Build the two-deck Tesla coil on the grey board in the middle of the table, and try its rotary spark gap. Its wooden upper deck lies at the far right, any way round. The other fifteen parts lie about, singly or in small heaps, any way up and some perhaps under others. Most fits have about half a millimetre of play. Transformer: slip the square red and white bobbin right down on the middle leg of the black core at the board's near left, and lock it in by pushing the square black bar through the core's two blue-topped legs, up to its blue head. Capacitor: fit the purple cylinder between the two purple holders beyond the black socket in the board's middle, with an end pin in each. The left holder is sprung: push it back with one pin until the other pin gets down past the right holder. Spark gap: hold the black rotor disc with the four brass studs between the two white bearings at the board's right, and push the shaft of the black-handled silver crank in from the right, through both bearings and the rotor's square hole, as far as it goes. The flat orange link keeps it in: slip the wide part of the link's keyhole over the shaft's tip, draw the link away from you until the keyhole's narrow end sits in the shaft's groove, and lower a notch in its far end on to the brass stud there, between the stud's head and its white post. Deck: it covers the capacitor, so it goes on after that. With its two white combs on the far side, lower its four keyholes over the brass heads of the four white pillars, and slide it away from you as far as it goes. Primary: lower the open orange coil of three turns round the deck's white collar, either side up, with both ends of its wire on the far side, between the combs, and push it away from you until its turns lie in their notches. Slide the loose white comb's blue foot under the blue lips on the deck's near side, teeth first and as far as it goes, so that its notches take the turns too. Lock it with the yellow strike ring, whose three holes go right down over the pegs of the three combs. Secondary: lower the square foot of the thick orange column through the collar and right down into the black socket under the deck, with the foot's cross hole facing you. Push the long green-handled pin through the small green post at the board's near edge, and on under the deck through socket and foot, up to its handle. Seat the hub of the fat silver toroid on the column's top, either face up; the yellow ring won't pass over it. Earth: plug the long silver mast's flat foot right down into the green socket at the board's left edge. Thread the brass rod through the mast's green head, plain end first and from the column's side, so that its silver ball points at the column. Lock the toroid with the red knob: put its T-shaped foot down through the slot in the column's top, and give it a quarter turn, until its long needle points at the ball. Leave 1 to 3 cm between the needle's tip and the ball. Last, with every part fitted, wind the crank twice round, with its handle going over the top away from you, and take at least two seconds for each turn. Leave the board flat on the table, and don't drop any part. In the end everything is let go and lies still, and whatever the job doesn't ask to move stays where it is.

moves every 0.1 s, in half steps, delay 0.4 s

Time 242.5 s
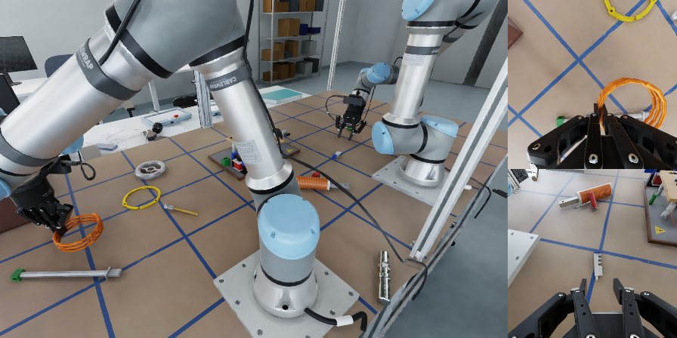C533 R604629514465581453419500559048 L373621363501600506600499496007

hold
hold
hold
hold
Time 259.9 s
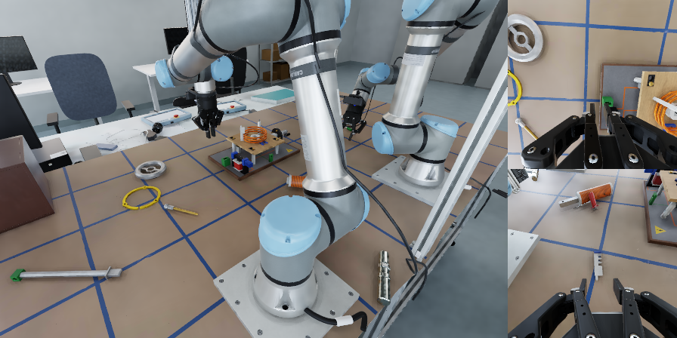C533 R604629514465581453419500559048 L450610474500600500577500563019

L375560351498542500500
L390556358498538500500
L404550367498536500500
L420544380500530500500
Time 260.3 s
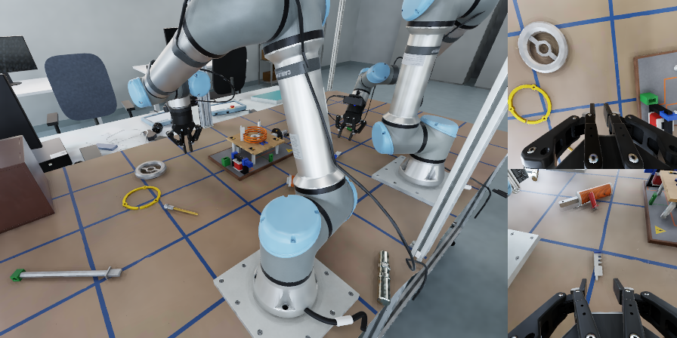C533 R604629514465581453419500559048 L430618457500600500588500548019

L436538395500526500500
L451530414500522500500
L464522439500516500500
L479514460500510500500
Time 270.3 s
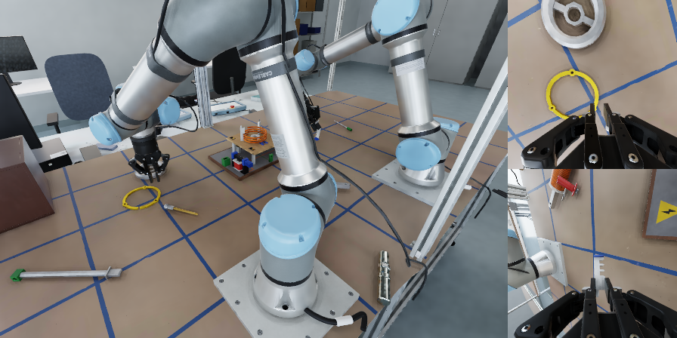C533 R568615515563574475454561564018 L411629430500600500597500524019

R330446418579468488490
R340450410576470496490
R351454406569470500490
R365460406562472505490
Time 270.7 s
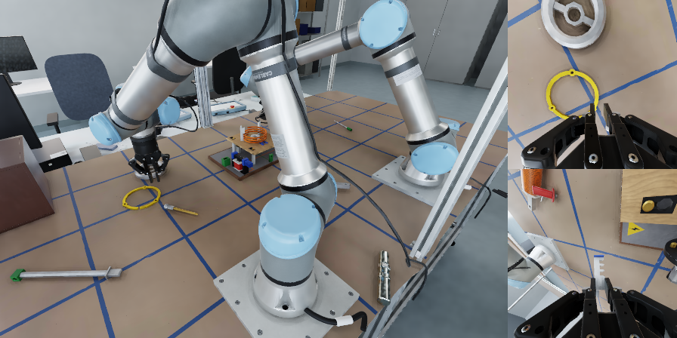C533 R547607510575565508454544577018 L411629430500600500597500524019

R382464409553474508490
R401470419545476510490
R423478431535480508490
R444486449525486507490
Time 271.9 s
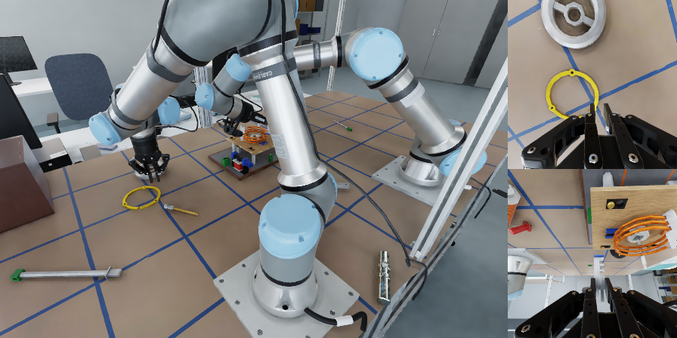C533 R514596488566550556435500576018 L411629430500600500597500524019

hold
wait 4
R500512500
R500524500
R500532500
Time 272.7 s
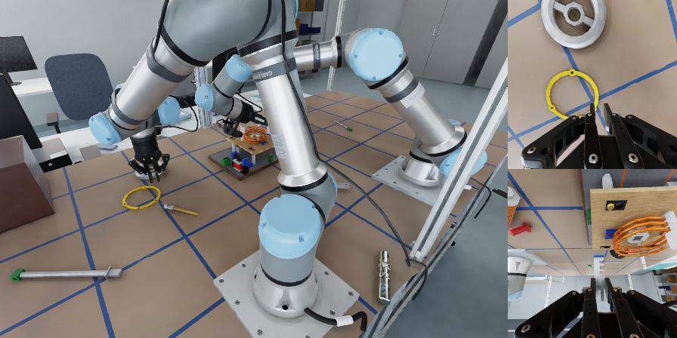C533 R514597487566550556435499576018 L411629430500600500597500524019

R500536500
R500536500
R500536502
R500534502
R500532502
R500528502
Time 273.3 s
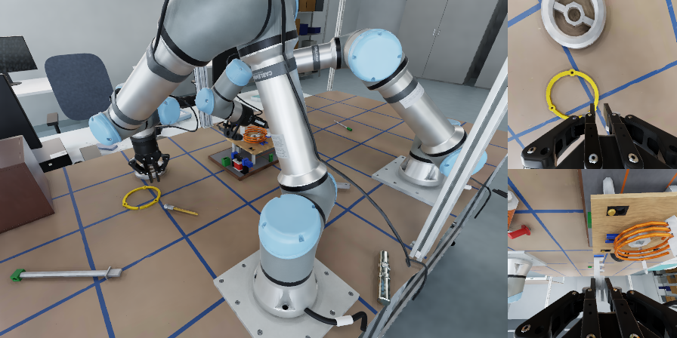C533 R514601487566550556435499576018 L411629430500600500597500524019

R500522502
R498518502
R498518502
R497516504
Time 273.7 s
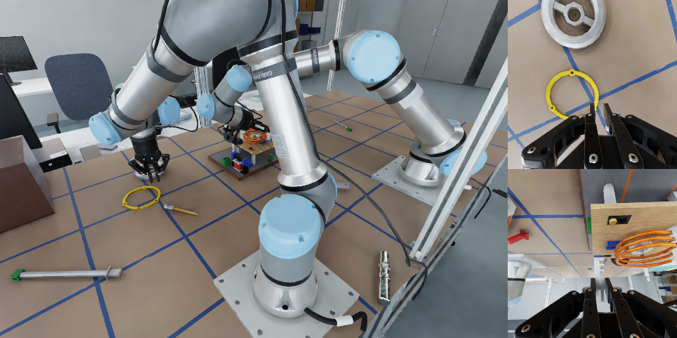C533 R514605487566550556435499576018 L411629430500600500597500524019

R497516504
R497512504
R497512504
R497510504
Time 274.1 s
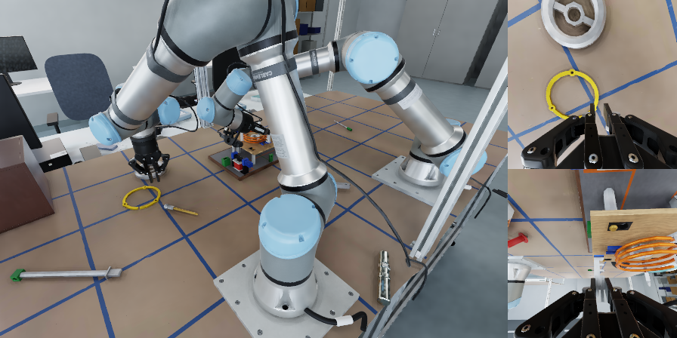C533 R514607487566550556435499576018 L411629430500600500597500524019

R497510504
R499510504
R500508502
R500508502
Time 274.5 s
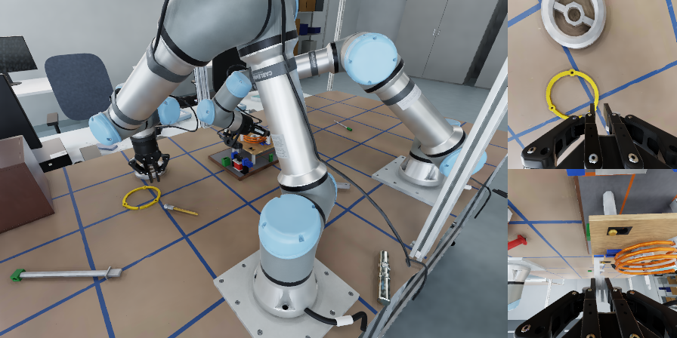C533 R513609488566550556435499576018 L411629430500600500597500524019

R500508502
R497506504
R497504504
R495502505
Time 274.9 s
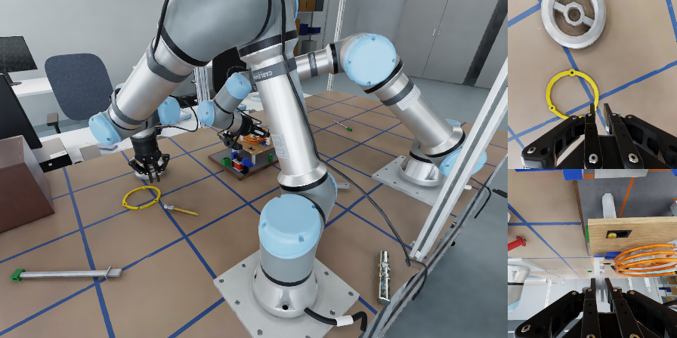C533 R513610488566550556435499576018 L411629430500600500597500524019

R495500505
R495500507
R495500507
R495500507
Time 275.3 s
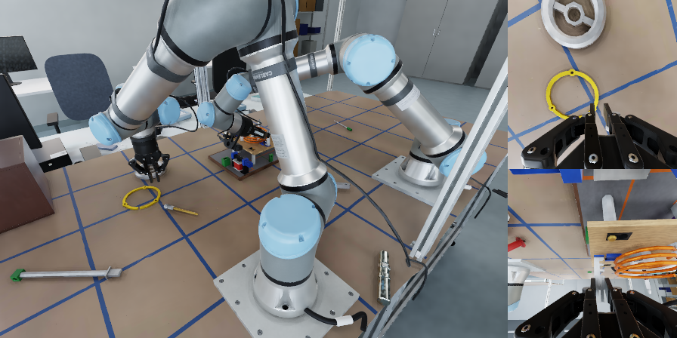C533 R513611488566550556435499576018 L411629430500600500597500524019

R495500507
R495500507
R495500507
R495500505
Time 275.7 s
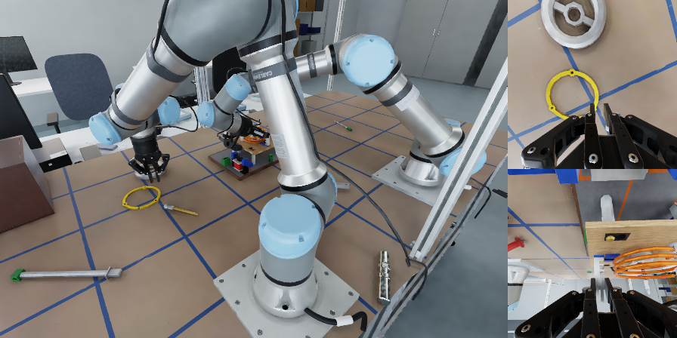C533 R513611489566550556435499576018 L411629430500600500597500524019

R495500503
R497500504
hold
hold
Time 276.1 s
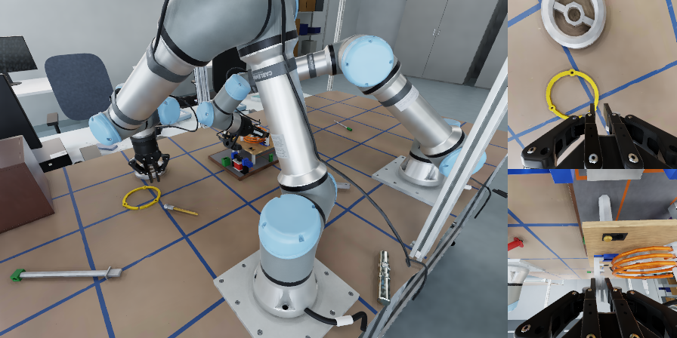C533 R512611489566550556435499576018 L411629430500600500597500524019

R497500504
R495500503502500500490
R495500505
R495500505504500503490
R495500505
R495500507503500505490
R495500507
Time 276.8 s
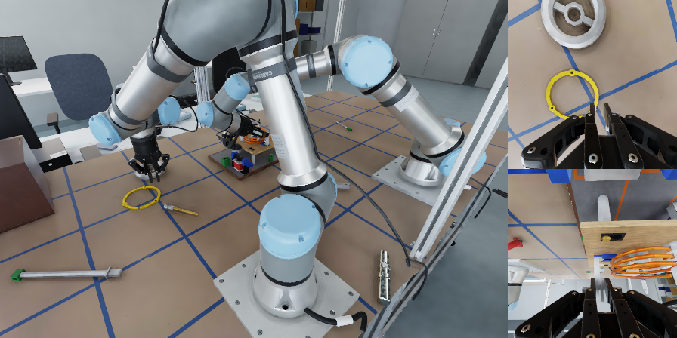C533 R512611490566550557435499576018 L411629430500600500597500524019

R495500507503500505490
R493500507
R492500509
R493500507
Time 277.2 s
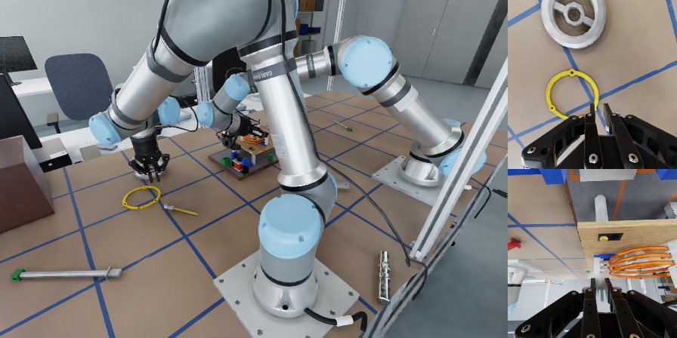C533 R511611490565550557435498576018 L411629430500600500597500524019

R493500507
R493500507
R493500507
R493500507
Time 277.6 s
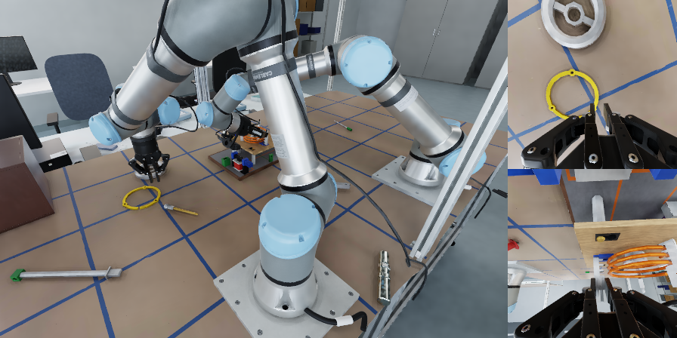C533 R511611491565550558435497576018 L411629430500600500597500524019

R492500509
R492500509
R493500507
R493500507
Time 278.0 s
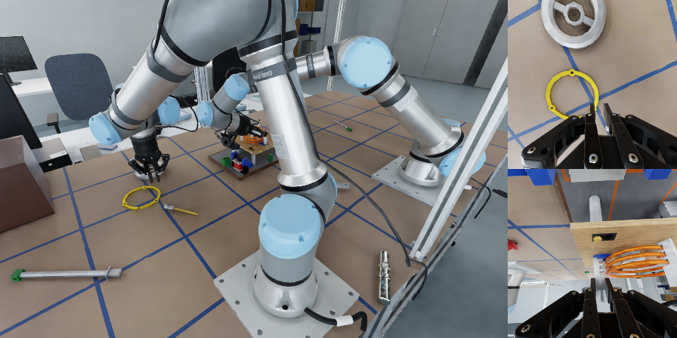C533 R510611491564550558435496576018 L411629430500600500597500524019

R493500507
R493500507498500498490
R493500507495500495490
R495500507495500495490
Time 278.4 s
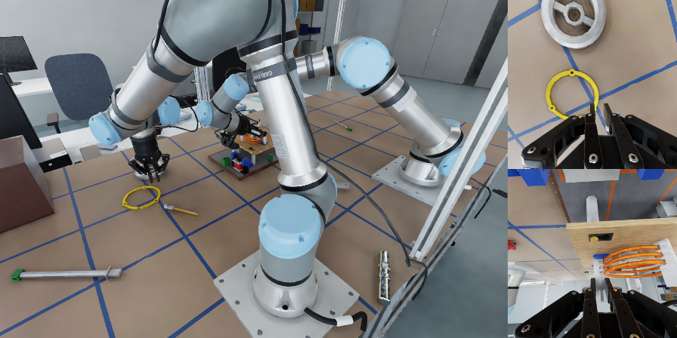C533 R510611492564550558435496576018 L411629430500600500597500524019

R495500505495500495490
hold
hold
hold
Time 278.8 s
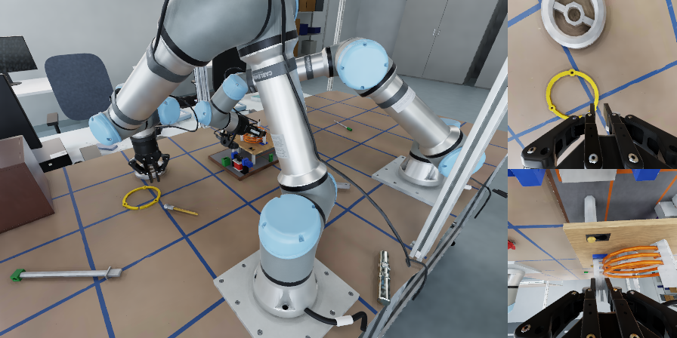C533 R509611493565550557435498576018 L411629430500600500597500524019

hold
hold
hold
R500500500500500502516
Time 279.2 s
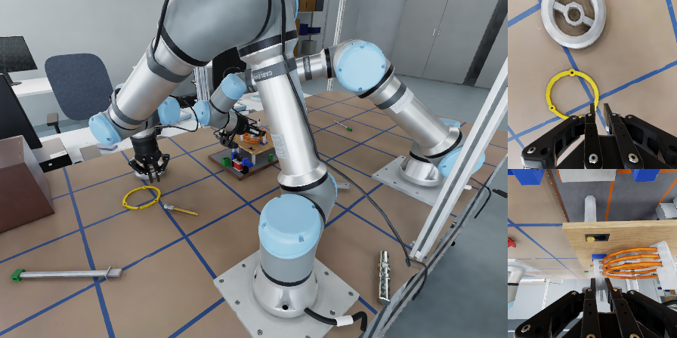C533 R509611493566550557435500576018 L411629430500600500597500524019

R500500500500500502516
R500500500500500502516
R500500500500500500516
R500498500500500500509
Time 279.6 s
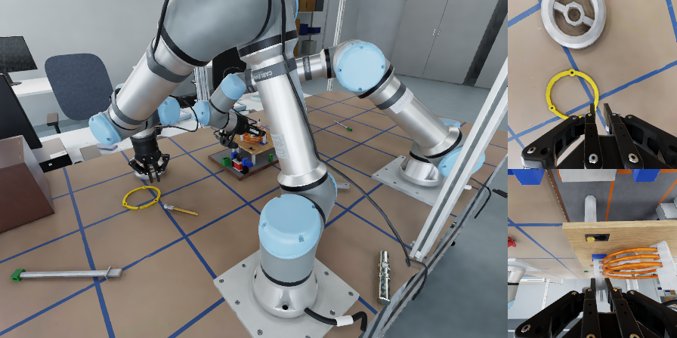C533 R509611493566550557435500576018 L411629430500600500597500524019

hold
hold
hold
hold
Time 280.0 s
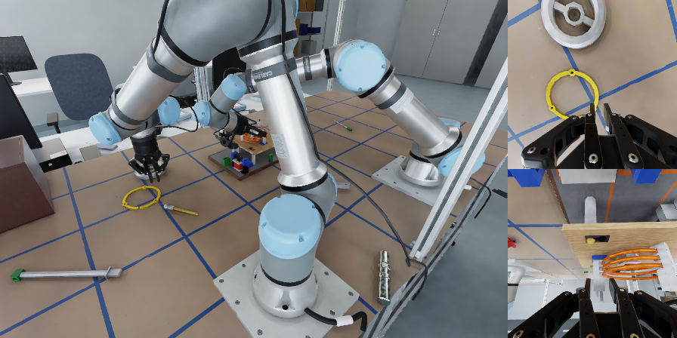C533 R509611493566550557435500576034 L411629430500600500597500524019

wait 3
R493494495
R484488487
R477482480
R481488480
R478488478
R476486477
R472484475
R471482472
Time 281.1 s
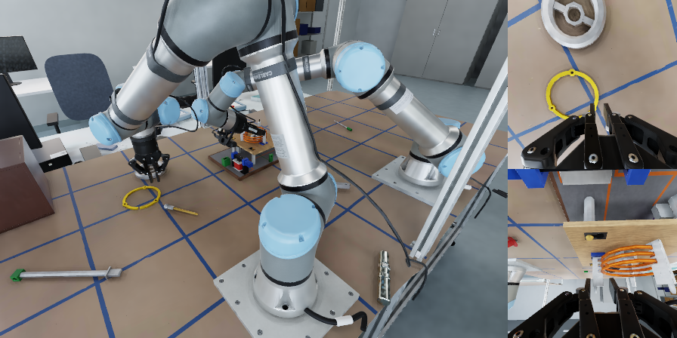C533 R507609492565550557435499576034 L411629430500600500597500524019

R474484475
R481490480
R488496486
R494500491
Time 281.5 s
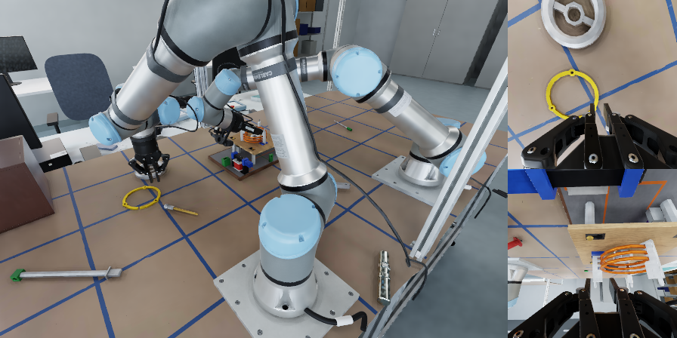C533 R504606489565550557435499576034 L411629430500600500597500524019

R497504495
R498504498
R500504500
hold
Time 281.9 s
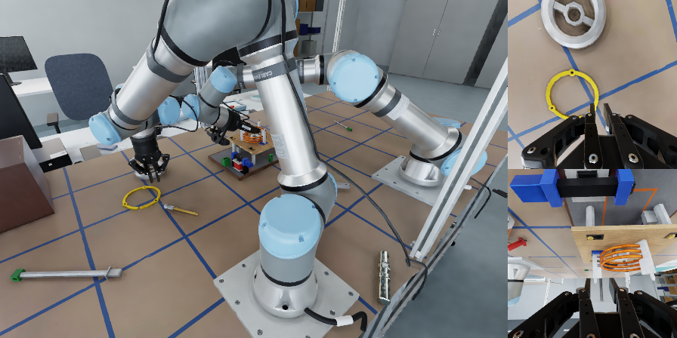C533 R501605487565550557435499576034 L411629430500600500597500524019

hold
hold
hold
hold
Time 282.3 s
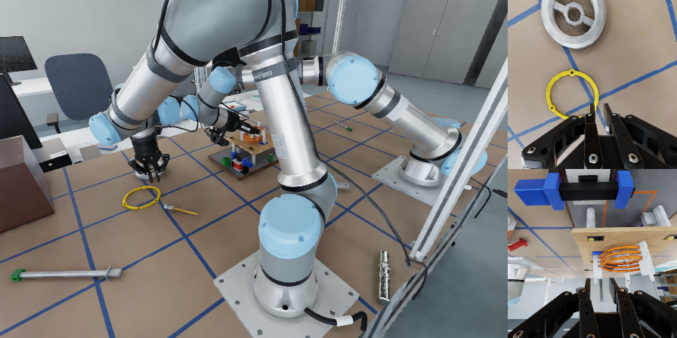C533 R501605487566550557435500576034 L411629430500600500597500524019

hold
hold
hold
hold
hold
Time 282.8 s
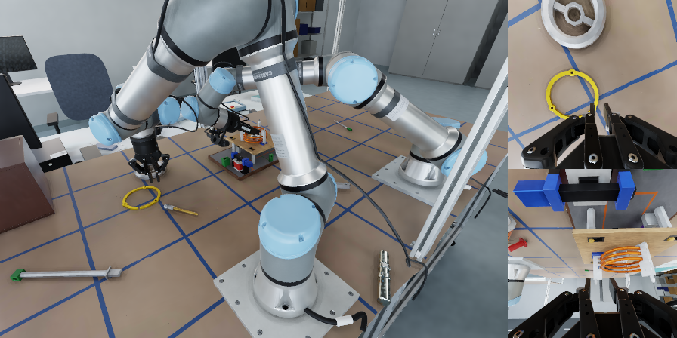C533 R501606487566550557435500576034 L411629430500600500597500524019

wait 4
R500488498
R500476498
R500466498
R500462498
R500458498
R500456498
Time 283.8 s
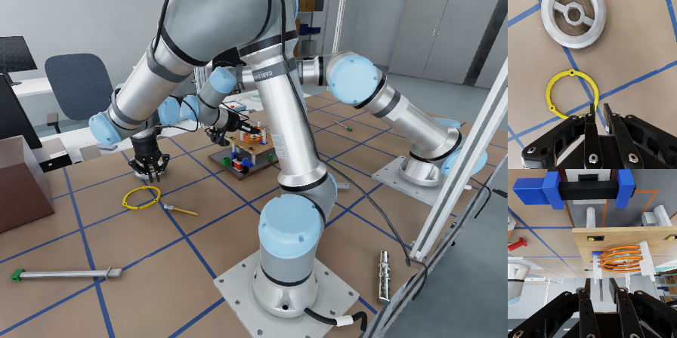C533 R501605487566550557435500576034 L411629430500600500597500524019

R498454498
R498452498
R498452498
R500458498
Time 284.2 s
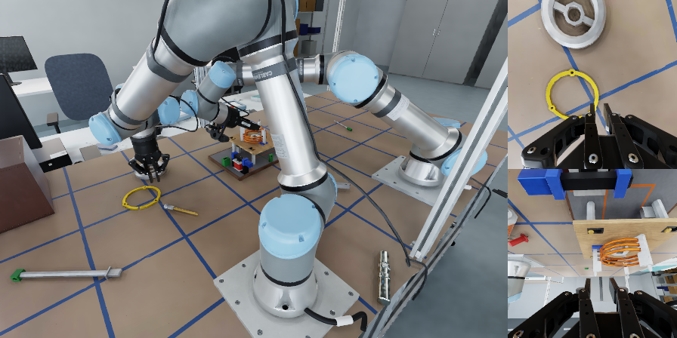C533 R501600487566550557435500576034 L411629430500600500597500524019

R500470498
R500482498
R500490498
R500496498
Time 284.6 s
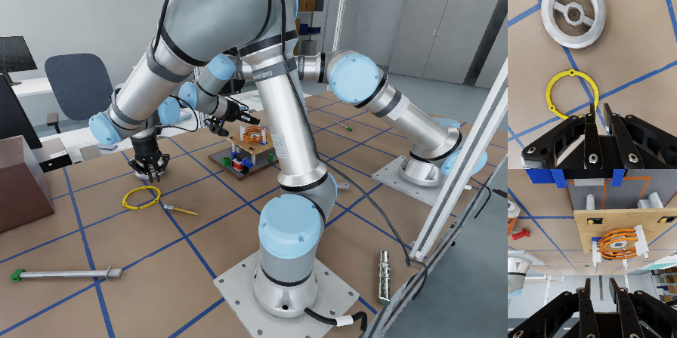C533 R501594487565550557435500576034 L411629430500600500597500524019

hold
hold
hold
R501500504
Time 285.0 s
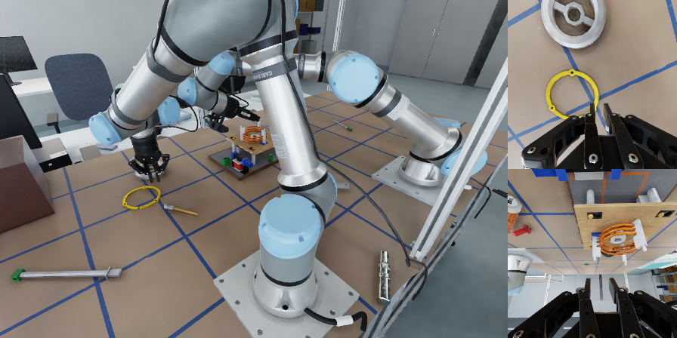C533 R501591487566550557435500576034 L411629430500600500597500524019

R507502520496502501500
R517502542491506502500
R530504571485510503500
R547504600479512504500
R564506626472514507500
R585508648468516510500
R606510666465516516500
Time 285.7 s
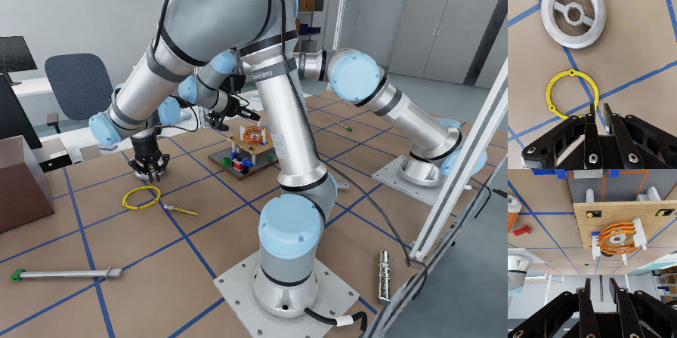C533 R502591490566552555436501577034 L411629430500600500597500524019

R626514676462516519500
R650518678461516523500
R671522676462514528500
R691526667464510532500
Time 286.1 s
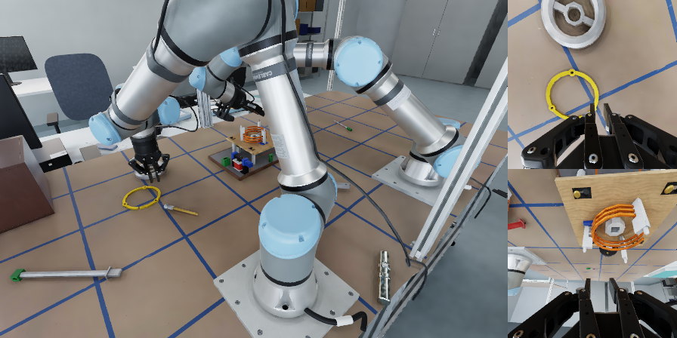C533 R510592505567560544441508580034 L411629430500600500597500524019

R708530654467508535500
R664524613477504526500
R671526598480502529500
R680530584482500529500
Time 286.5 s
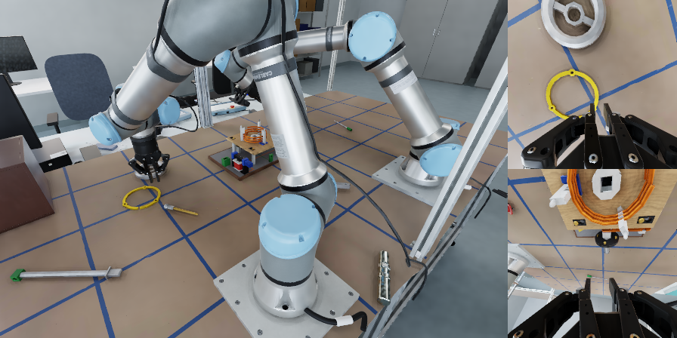C533 R528594527563572529445515582034 L411629430500600500597500524019

R697534577486498532500
R710540565490496535500
R713542549494494533500
R705544533498492532500
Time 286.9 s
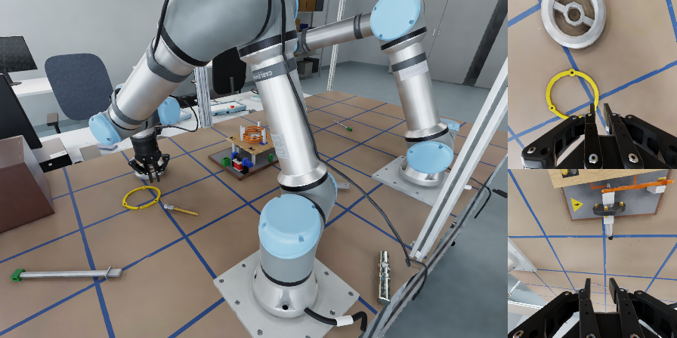C533 R550596541553582520444516581034 L411629430500600500597500524019

R692544517501490529500
R672542503504490525500
R649538495506490521500
R626534488507490518500
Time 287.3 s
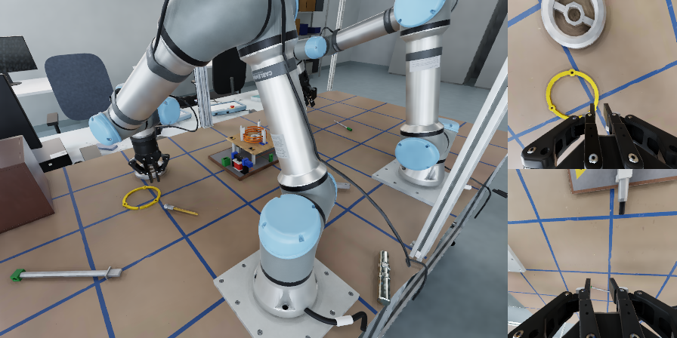C533 R574601549540590517441511580034 L411629430500600500597500524019

R600528488506492511500
R571522489504494509500
R546516492503496505500
R527510495
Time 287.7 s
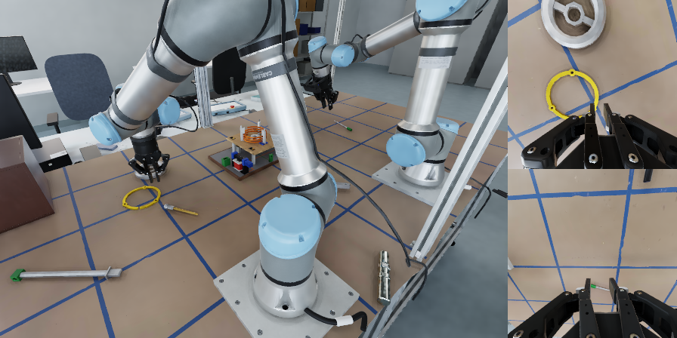C533 R594605550530593520437504578034 L411629430500600500597500524019

R515508497
R509504498
R506504499
R504504499
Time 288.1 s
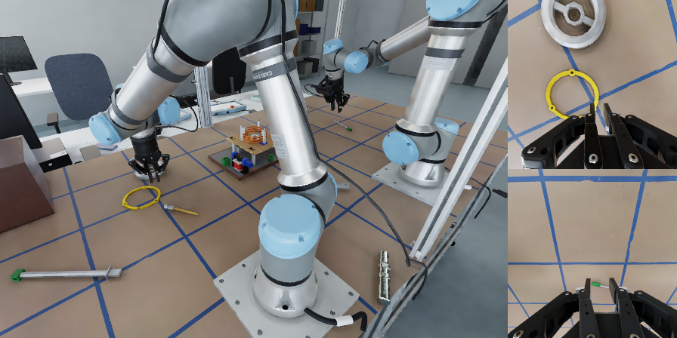C533 R602607549526594523435500576034 L411629430500600500597500524019

R502504498
hold
hold
hold
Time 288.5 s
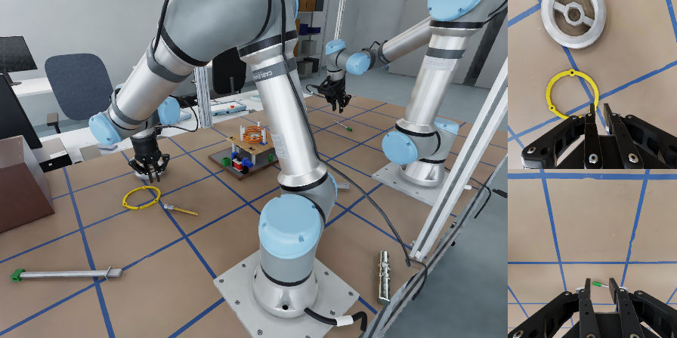C533 R603607548526594523435499576034 L411629430500600500597500524019

L500512500500500500508
L500524500500500500508
L500534500500500500508
L500540500500500500508
L500540500
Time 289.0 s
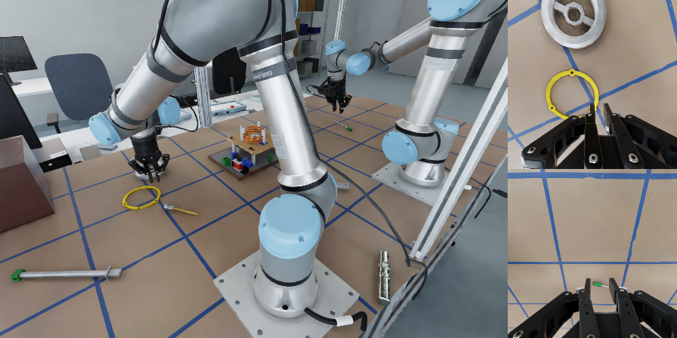C533 R603608548526594523435499576034 L411629430500600500597500524019

L500538500
L502536500
L502534500
L502530500
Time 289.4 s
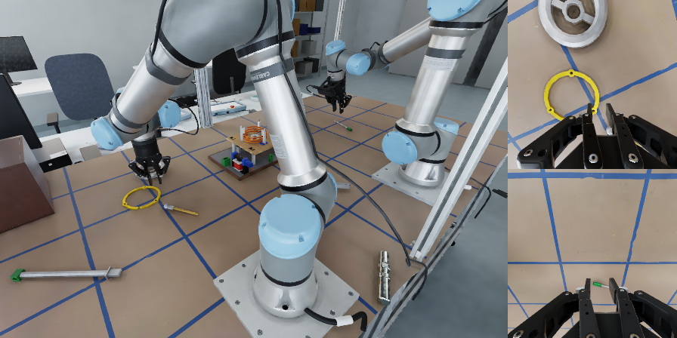C533 R603608548526594523435500576034 L411632430500600500597500524027

L502528500
L502520500
L502518500
L502518500
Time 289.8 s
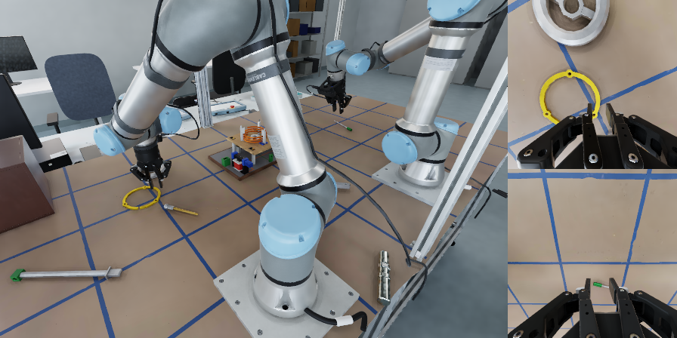C533 R603608548526594523435500576034 L411636430500600500597500524027

L500518500
L500518500
L500516500
L502514500
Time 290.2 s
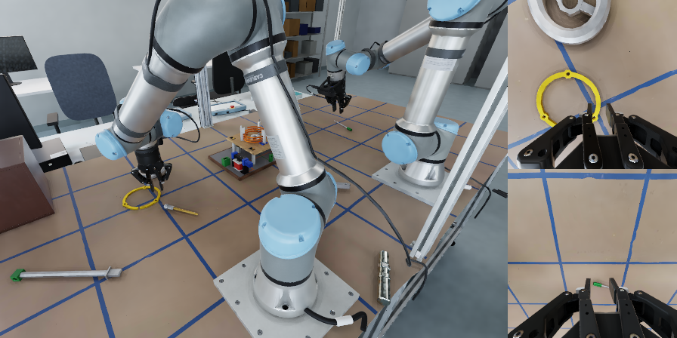C533 R603608548526594523435500576034 L411639430500600500597500524027

L502514500
L502512500
L502512500
L502510500
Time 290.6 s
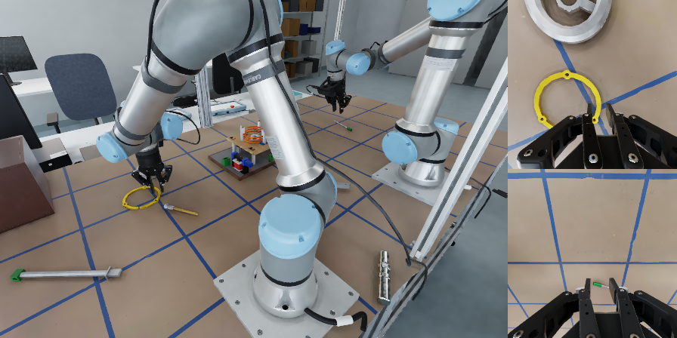C533 R603608548526594523435500576034 L411641430500600500597500524027

L502510500
L502510500
L502510500
L500510500
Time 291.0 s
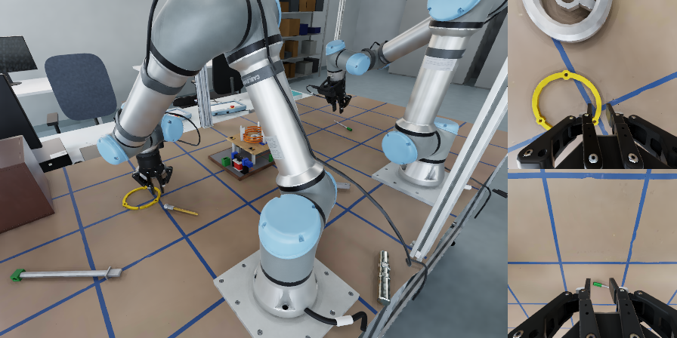C533 R603608548526594523435500576034 L411642430500600500597500524027

L500510500
L500510500
L502510500
L502510500
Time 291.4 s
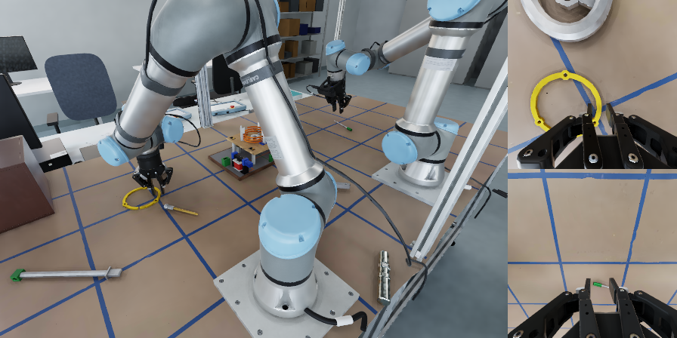C533 R603608548526594523435500576034 L411643430500600500597500524027

L502508500
L502506500
hold
hold
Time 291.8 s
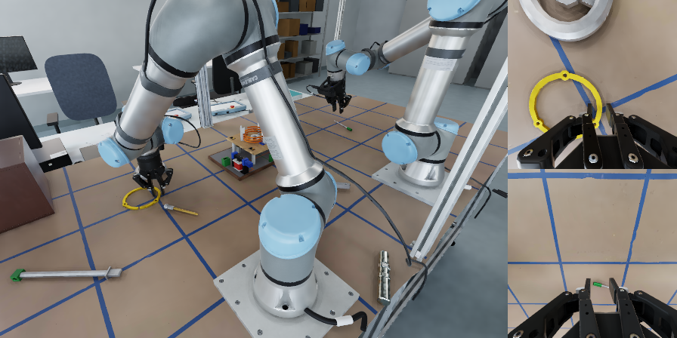C533 R603608548526594523435500576034 L411644430500600500597500524027

hold
hold
hold
hold
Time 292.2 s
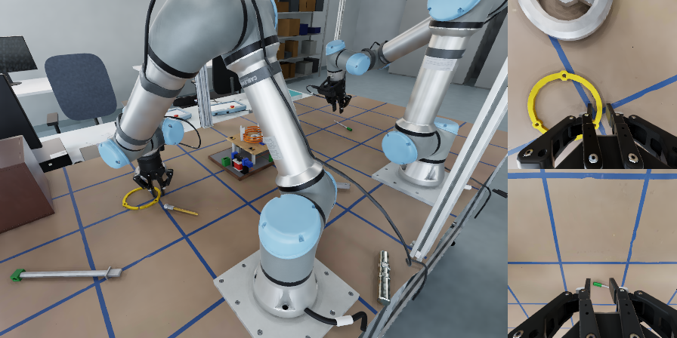C533 R603608548526594523435500576034 L411645430500600500597500524027

L500500500500500500472
L500500500500500500472
L500498500500500500472
hold
L500500498500500500483
L500500498500500500489
L500500498500500500490
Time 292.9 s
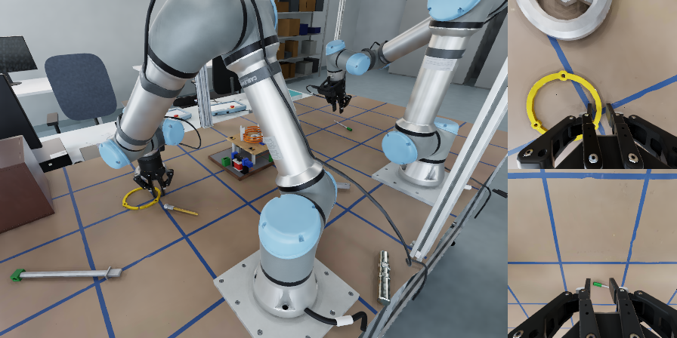C533 R603608548526594523435500576034 L411645430500600500597500524016

L500500500500500500490
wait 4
L500488498
L500476498
L500472498
L498460500
L498456502
L498452502
